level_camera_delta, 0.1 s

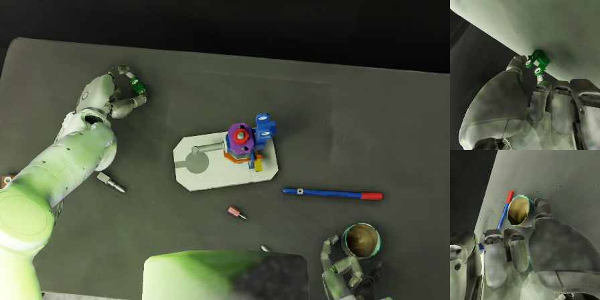R 281 996 76, 54 25 80, 83 1 -56, 85, tips -63 -40 201, -63 -142 200, -29 -73 101, -9 -77 96, 10 -85 87. L -210 1018 458, 57 71 41, -59 0 80, 46, tips -49 69 198, -49 126 197, -23 80 98, -2 81 92, 15 86 84. Camera 1053, 0 96 28, 100 0 0

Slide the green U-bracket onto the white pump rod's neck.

R500505496498500500502i500500500m500500500r500500500 L500500500500500500499t500500500i500501500m500500500
